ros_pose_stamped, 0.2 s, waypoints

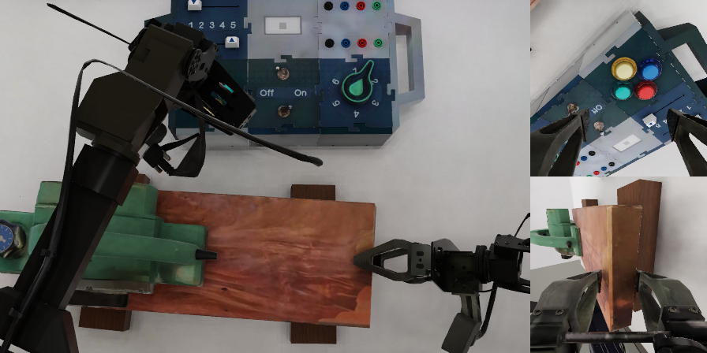R 325 -152 93, 7 88 -48, -4 -48 -88, 40. L 535 51 180, 16 -8 -98, 69 73 5, 68. Camera 295 -14 907, 17 -1 -98, -1 -100 0
right_pose: {position: {x: 0.3248, y: -0.1520, z: 0.0931}, orientation: {x: -0.859, y: 0.034, z: -0.020, w: 0.510}}
right_gripper: {position: 0.0401}
left_pose: {position: {x: 0.5347, y: 0.0510, z: 0.1796}, orientation: {x: 0.371, y: 0.925, z: -0.006, w: 0.087}}
left_gripper: {position: 0.0685}

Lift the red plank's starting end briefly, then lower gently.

right_pose: {position: {x: 0.3247, y: -0.1409, z: 0.1220}, orientation: {x: -0.864, y: 0.026, z: -0.020, w: 0.503}}
right_gripper: {position: 0.0000}
left_pose: {position: {x: 0.5353, y: 0.0501, z: 0.1883}, orientation: {x: 0.370, y: 0.924, z: -0.007, w: 0.100}}
left_gripper: {position: 0.0704}
